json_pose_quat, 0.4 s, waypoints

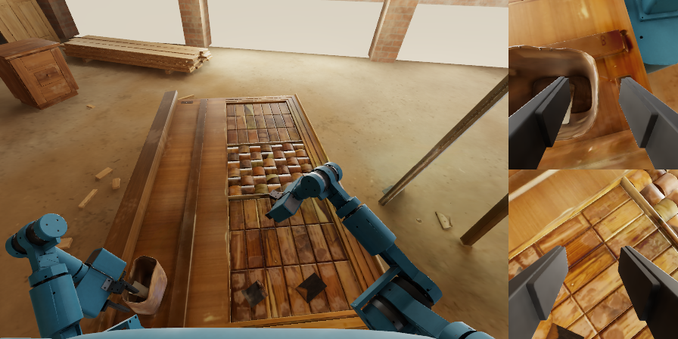R 587 -66 210, 26 43 -86, 85 -52 0, 43. L 313 353 156, -8 -50 -86, -99 15 1, 43. Base. Camera 60 1 891, 74 0 -68, 0 -100 1
{"right": {"position": [0.587, -0.066, 0.210], "rotation": [0.129, -0.841, -0.473, -0.230], "gripper": 0.043}, "left": {"position": [0.313, 0.353, 0.156], "rotation": [0.200, 0.631, -0.730, 0.169], "gripper": 0.043}, "base": [0.000, 0.000, 0.000]}

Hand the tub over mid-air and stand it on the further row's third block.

{"right": {"position": [0.588, -0.066, 0.211], "rotation": [0.129, -0.842, -0.473, -0.225], "gripper": 0.041}, "left": {"position": [0.313, 0.347, 0.136], "rotation": [0.196, 0.637, -0.726, 0.169], "gripper": 0.041}, "base": [0.000, 0.000, -0.001]}
